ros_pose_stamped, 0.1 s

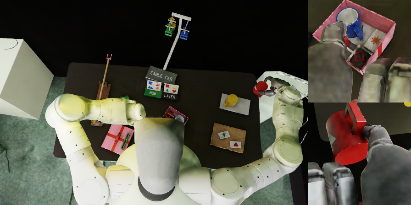R 536 -565 136, 21 29 -93, -82 58 0, 55, tips -37 -64 203, -35 -130 203, -16 -76 100, 4 -80 92, 22 -87 79. L 300 -9 130, 6 -94 -34, -58 25 -77, 75, tips -45 64 199, -44 152 197, -12 79 98, 5 80 91, 25 86 80. Camera 5 4 1310, 34 2 -94, 4 -100 -1
right_pose: {position: {x: 0.5362, y: -0.5654, z: 0.1358}, orientation: {x: -0.453, y: 0.873, z: 0.084, w: 0.163}}
right_gripper: {position: 0.0552}
right_thumb: {thumb_x: -0.0375, thumb_y: -0.0642, thumb_z: 0.2034}
right_index: {index_x: -0.0354, index_y: -0.1297, index_z: 0.2032}
right_middle: {middle_x: -0.0155, middle_y: -0.0757, middle_z: 0.0995}
right_ring: {ring_x: 0.0037, ring_y: -0.0803, ring_z: 0.0924}
right_little: {little_x: 0.0220, little_y: -0.0873, little_z: 0.0791}
left_pose: {position: {x: 0.3003, y: -0.0091, z: 0.1296}, orientation: {x: 0.267, y: -0.775, z: 0.552, w: 0.154}}
left_gripper: {position: 0.0745}
left_thumb: {thumb_x: -0.0447, thumb_y: 0.0641, thumb_z: 0.1988}
left_index: {index_x: -0.0441, index_y: 0.1520, index_z: 0.1974}
left_middle: {middle_x: -0.0123, middle_y: 0.0792, middle_z: 0.0976}
left_ring: {ring_x: 0.0053, ring_y: 0.0802, ring_z: 0.0912}
left_little: {little_x: 0.0245, little_y: 0.0856, little_z: 0.0803}

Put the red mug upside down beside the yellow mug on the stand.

right_pose: {position: {x: 0.5255, y: -0.5485, z: 0.1210}, orientation: {x: -0.482, y: 0.856, z: 0.090, w: 0.164}}
right_gripper: {position: 0.0125}
right_index: {index_x: -0.0352, index_y: -0.1292, index_z: 0.2031}
right_middle: {middle_x: -0.0155, middle_y: -0.0756, middle_z: 0.0996}
left_pose: {position: {x: 0.3003, y: -0.0090, z: 0.1295}, orientation: {x: 0.267, y: -0.775, z: 0.552, w: 0.153}}
left_gripper: {position: 0.0764}
left_thumb: {thumb_x: -0.0447, thumb_y: 0.0643, thumb_z: 0.1988}
left_index: {index_x: -0.0440, index_y: 0.1518, index_z: 0.1974}
